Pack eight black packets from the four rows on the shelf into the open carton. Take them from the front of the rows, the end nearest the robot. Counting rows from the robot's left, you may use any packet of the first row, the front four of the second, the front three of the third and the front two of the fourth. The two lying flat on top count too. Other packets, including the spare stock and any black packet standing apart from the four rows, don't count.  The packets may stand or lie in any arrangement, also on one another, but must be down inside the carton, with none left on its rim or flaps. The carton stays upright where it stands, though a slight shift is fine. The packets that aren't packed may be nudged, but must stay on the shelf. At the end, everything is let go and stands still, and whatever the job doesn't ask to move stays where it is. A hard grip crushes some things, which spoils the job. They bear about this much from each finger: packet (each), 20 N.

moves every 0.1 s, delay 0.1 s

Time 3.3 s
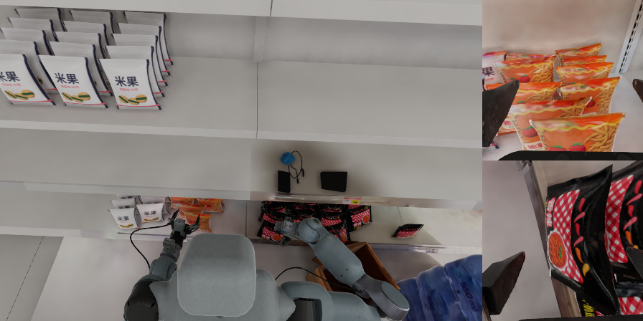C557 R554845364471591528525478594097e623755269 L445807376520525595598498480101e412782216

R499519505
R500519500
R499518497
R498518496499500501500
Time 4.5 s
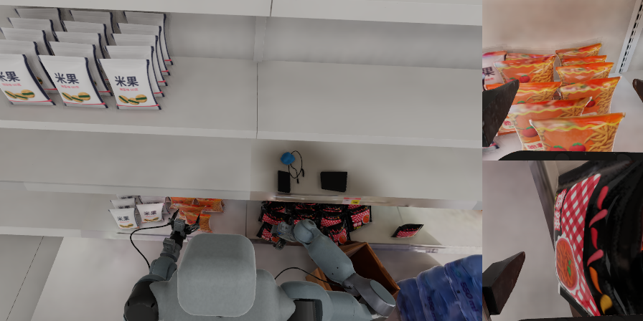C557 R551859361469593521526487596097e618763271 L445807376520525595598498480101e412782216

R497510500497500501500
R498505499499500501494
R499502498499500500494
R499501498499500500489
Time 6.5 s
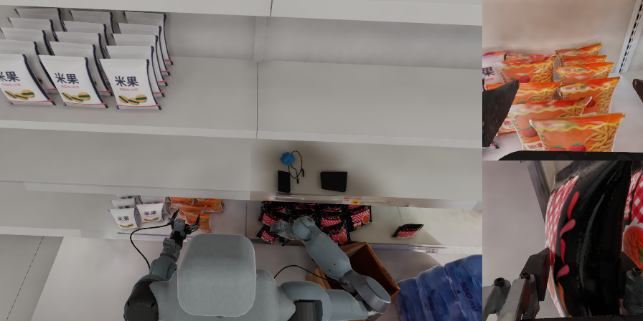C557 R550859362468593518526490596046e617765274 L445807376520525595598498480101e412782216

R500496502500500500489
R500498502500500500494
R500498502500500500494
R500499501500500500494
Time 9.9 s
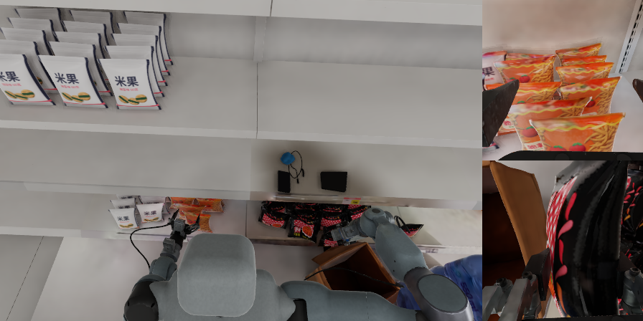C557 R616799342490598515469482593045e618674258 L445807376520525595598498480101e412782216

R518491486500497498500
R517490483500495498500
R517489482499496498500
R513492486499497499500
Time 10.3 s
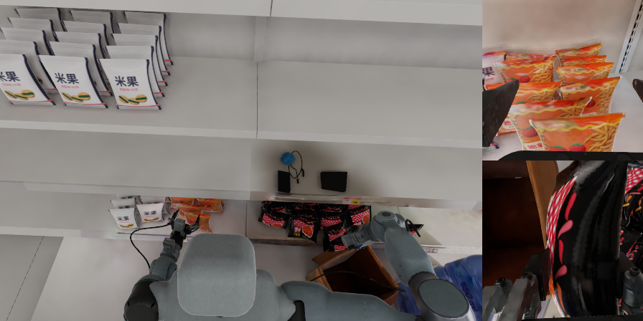C557 R622796336491599514463484592045e615670255 L445807376520525595598498480101e412782216

R512493489499497499500
R507496494
R506496495
R506496494500498500500
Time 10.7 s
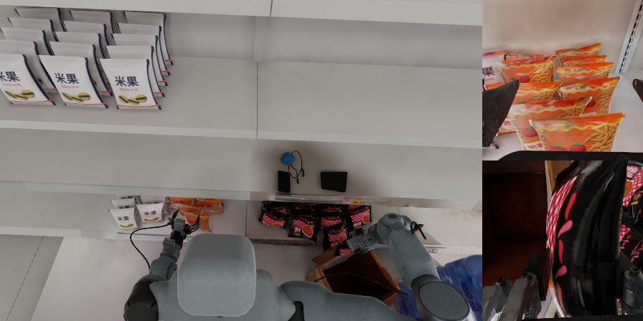C557 R625794333491599513460485590045e613667253 L445807376520525595598498480101e412782216

R507496494
R506496495500499499500
R506496495
R505497495500498500500
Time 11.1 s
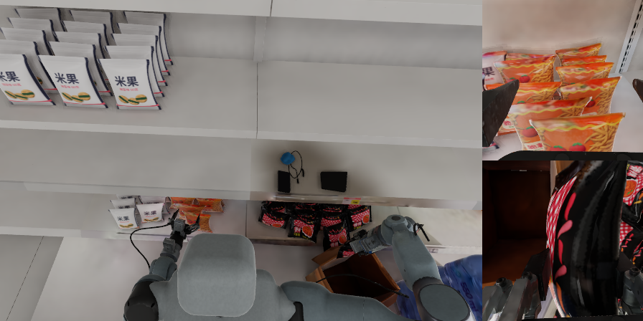C557 R627793331492599513459485590045e612666252 L445807376520525595598498480101e412782216

R504498495
R503498497
R502498499
hold
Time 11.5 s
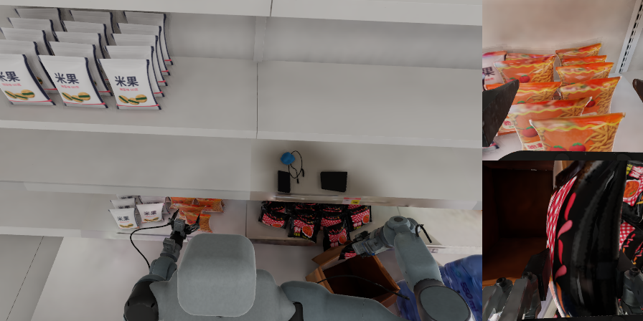C557 R628793330492599512457485589045e612666251 L445807376520525595598498480101e412782216

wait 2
R503507492500500500508
R505516484
R505524476499501502500
R504528476499501503500
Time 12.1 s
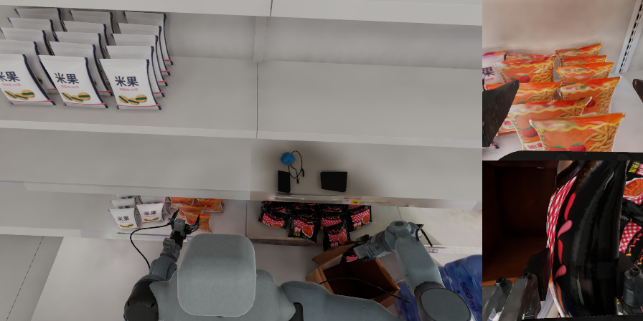C557 R630798325491599513457485589045e612667250 L445807376520525595598498480101e412782216

R505527477
R504530483499500502500
R503534489499500502500
R502537492499501502500
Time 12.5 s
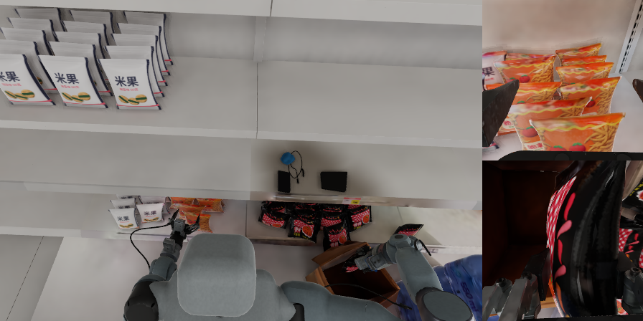C557 R632810318489599511457485589046e616673250 L445807376520525595598498480101e412782216

R501537494498501502500
R500537497e515522516
R501537499499500502500e514522516
R501537499
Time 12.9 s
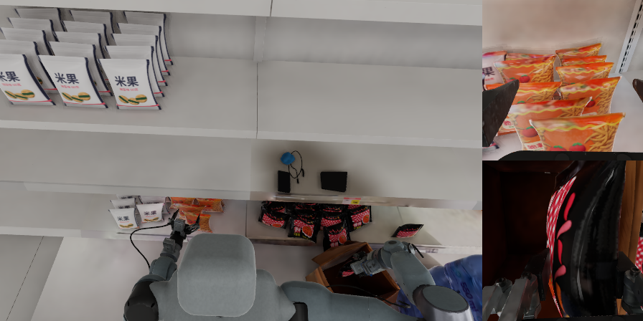C557 R632826317486599510458485590046e623684256 L445807376520525595598498480101e412782216

R502537500499500501500
R501537499499500502500
R501538499
R501538498499500501500
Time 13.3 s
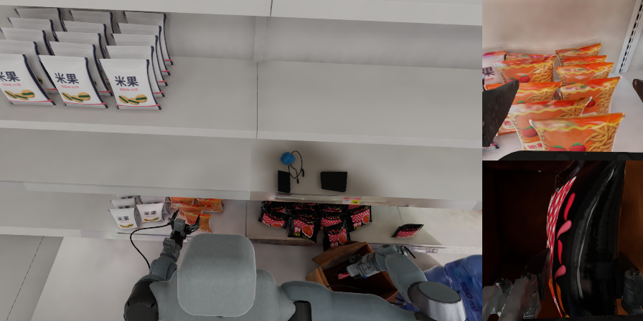C557 R632841317484598509458485589046e627695260 L445807376520525595598498480101e412782216

R501538498
R502537499499500502500
R502537498
R502537498499500501500
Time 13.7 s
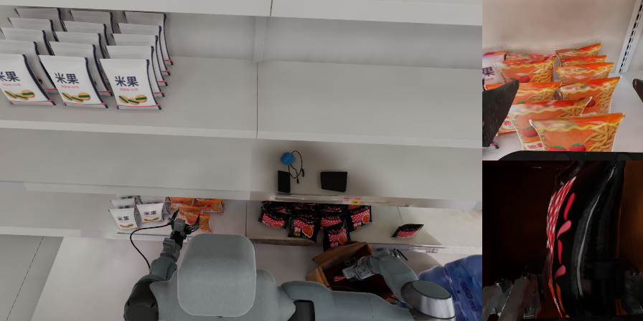C557 R632856317481598508458485589046e630709262 L445807376520525595598498480101e412782216

R501538498499500501500
R501538499
R502538498499501501500
R502535498
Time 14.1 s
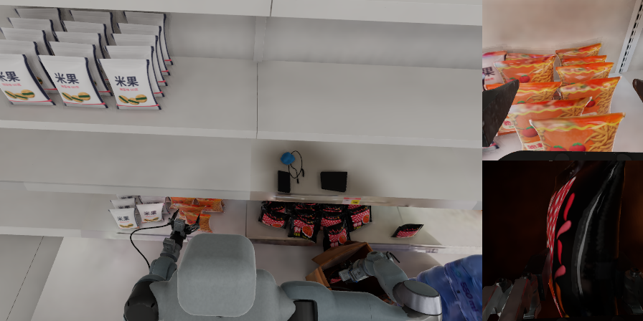C557 R632869317480598507458485589046e631720264 L445807376520525595598498480101e412782216

R502530498
R502524498
R501518498
R501515499
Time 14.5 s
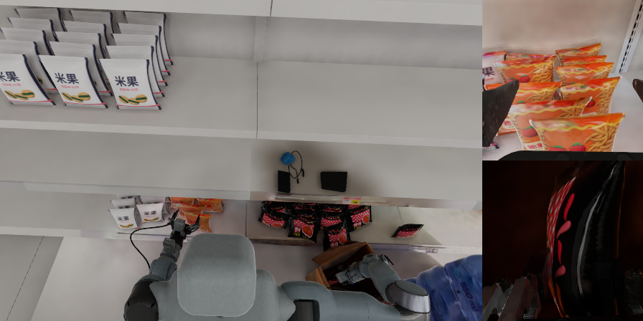C557 R632880317480598507458485590046e630731266 L445807376520525595598498480101e412782216

R500513499
R500511499
R500508499e498510497
R500507499e498510497
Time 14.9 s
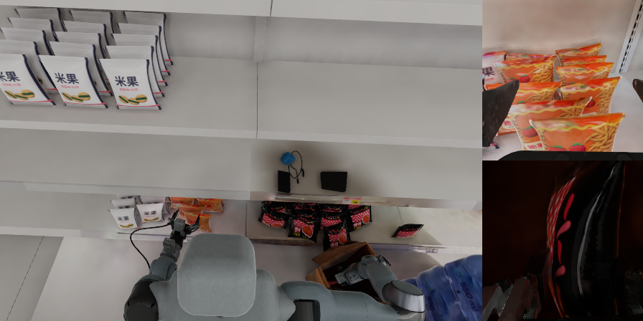C557 R632884317480598507458486590046e629735266 L445807376520525595598498480101e412782216

R499507500
R499508500
R499508499
R500505500
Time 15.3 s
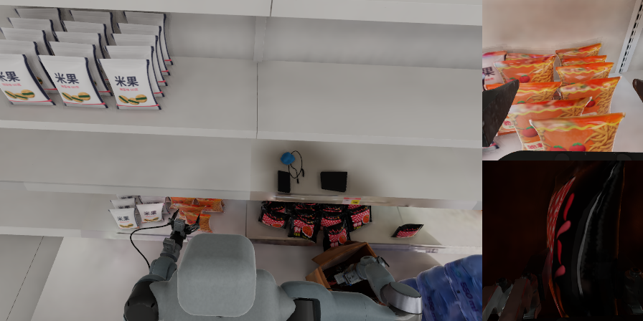C557 R632886317480598506458486590046e629737266 L445807376520525595598498480101e412782216

R500502500
hold
hold
hold
R499500500500500501514
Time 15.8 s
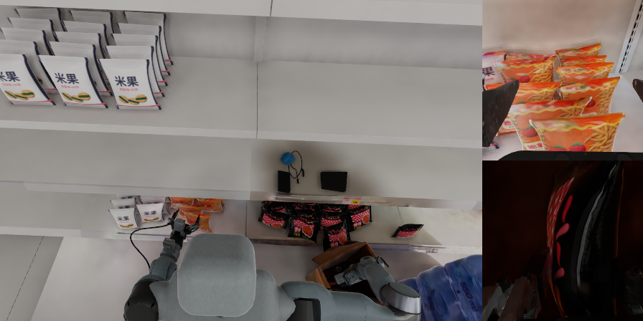C557 R632887317480598506458486590046e629738266 L445807376520525595598498480101e412782216

R499499500500500501511
R500487501500500500508
R500475501
R501459500
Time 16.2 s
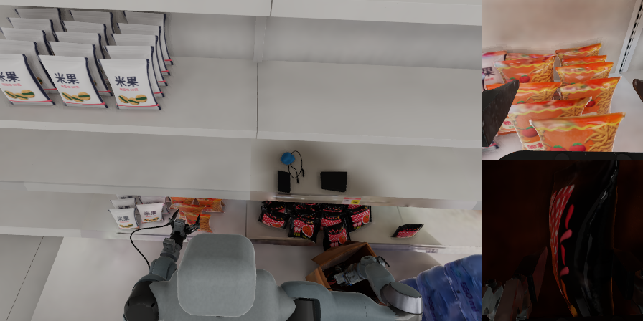C557 R633882317480598507459485590056e629732265 L445807376520525595598498480101e412782216

R499450498500499499500
R499445498500499498500
R496445497500500497500
R496445496500500497500
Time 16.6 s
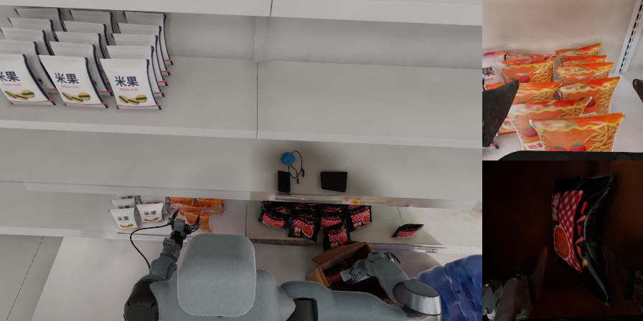C557 R634861317483598508459486590056e630712264 L445807376520525595598498480101e412782216

R496444495500499497500
R497445494499499497500
R497445496499500497500
R497445497500500497500e479443503
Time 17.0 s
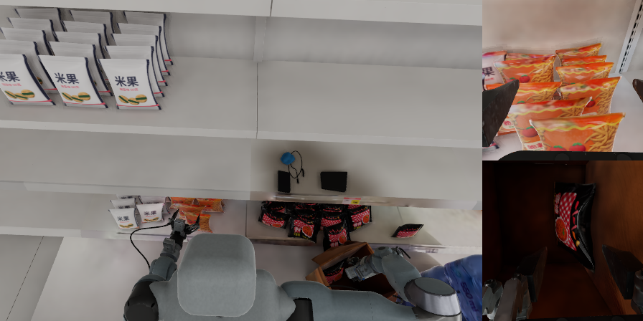C557 R634835316489599508459488590056e624687262 L445807376520525595598498480101e412782216

R497444499500500497500e475443504
R493447506499499497509
R488449514499499497508
R483454527499499498519
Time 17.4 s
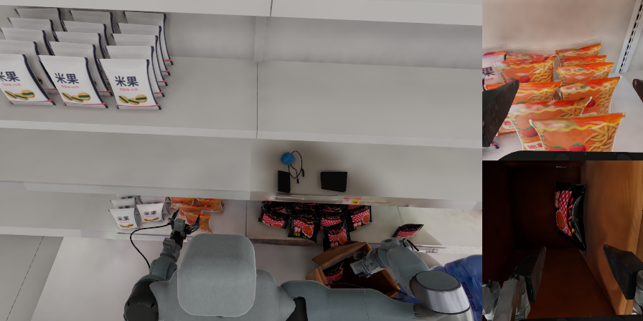C557 R632816318493600507459491591063e617672262 L445807376520525595598498480101e412782216

R480459533498499498515
R479463536498499498523
R481464535498499498516
R486472528499499498515
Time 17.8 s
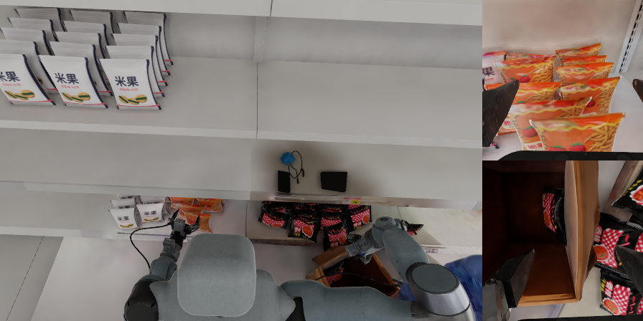C557 R623799333496600504458495591089e612664264 L445807376520525595598498480101e412782216

R491479521499499498508
R496490510
R500496504
hold
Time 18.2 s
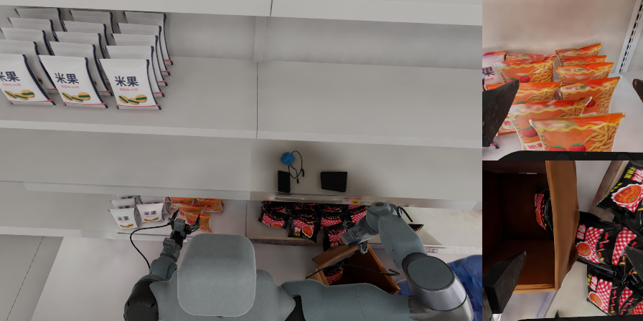C557 R621795337497600503457496590095e611663266 L445807376520525595598498480101e412782216

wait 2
R501503501501502501500e503504498
R499512508503505502500e511514495
R496524516507510504500e521529492
R491534524509513507500e528543489
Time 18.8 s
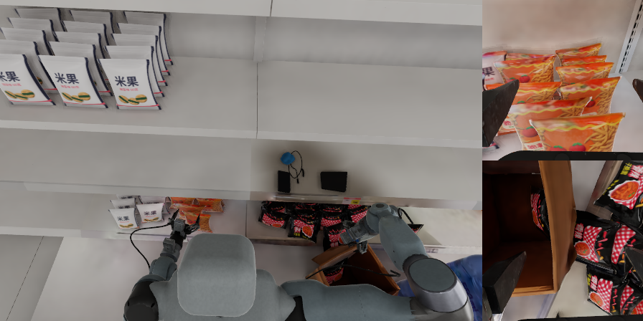C557 R620802341493599510467488594095e617673264 L445807376520525595598498480101e412782216

R486542529510516508500e532556490
R480547534510518509500e531567492
R472549536509519511500e527574496
R466548537507519511500e521576501
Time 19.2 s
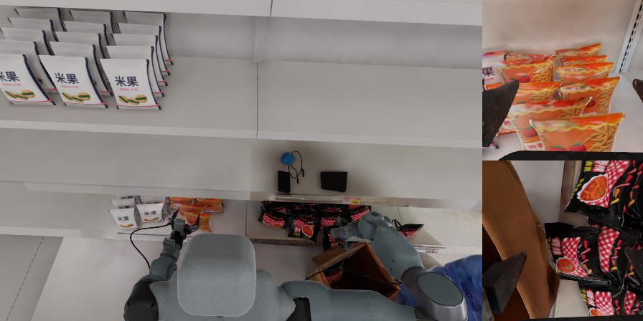C557 R613818352486596524491475596095e626694262 L445807376520525595598498480101e412782216

R461546536505517510500e514575506
R458540533503514510500e507569509
R460532528502512509500e502558510
R468523523502509506500e499544510
